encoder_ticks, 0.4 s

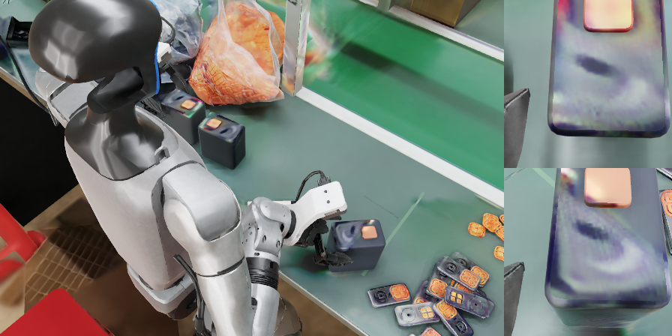R joints 12 -33 27 -39 57 14 -82, 222 -233 78, 65 -54 -54, -63 -78 1, 84. L joints -16 70 -17 33 -30 -15 -86, 236 245 79, 17 -74 -66, -97 -23 1, 84. Camera -194 -421 825, 44 43 -79, 70 -71 0
2182,1671,2358,1607,2692,2204,1113,84,1871,2844,1854,2422,1711,1874,1071,84

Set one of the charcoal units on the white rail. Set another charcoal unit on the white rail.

2190,1677,2355,1625,2680,2196,1133,44,1867,2835,1843,2428,1719,1867,1075,44
